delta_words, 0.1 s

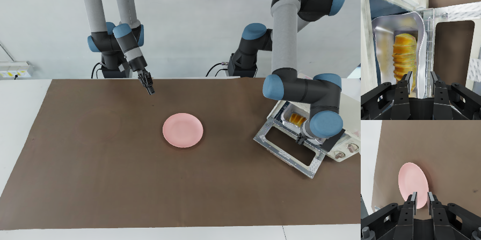R -125 734 660, 41 71 -57, -41 71 57, 18. L 534 736 445, 35 84 42, -54 54 -64, 30. Camera 890, 2 83 56, 100 -2 0

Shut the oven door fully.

R left 2 up 1 away 2 close 1 L left 56 up 2 near 25 tipaway 4 tipright 3 open 40
